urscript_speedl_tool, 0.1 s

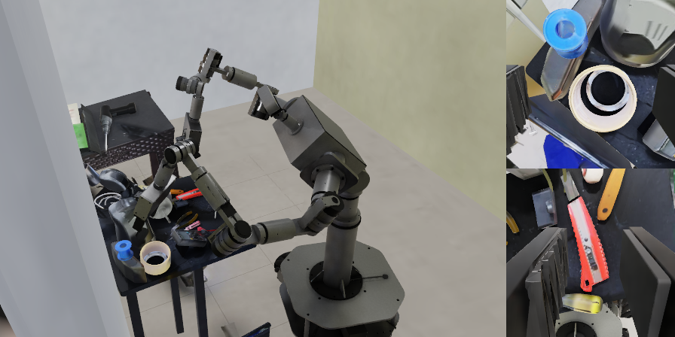R -256 1068 1629, -23 97 -6, -22 1 98, 29. L -340 1025 1216, -40 91 15, 36 1 93, 68. Base. Camera 1246, 0 56 83, 100 0 0

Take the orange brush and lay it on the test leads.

speedl(in_tool([0.012, 0.003, 0.058, -0.03, -0.02, 0.18]), a=5) # right
rq_move(155) # right
speedl(in_tool([0.000, 0.000, 0.000, 0.00, 0.00, 0.00]), a=5) # left
rq_move(19) # left
set_base([0.000, 0.000, 0.00])
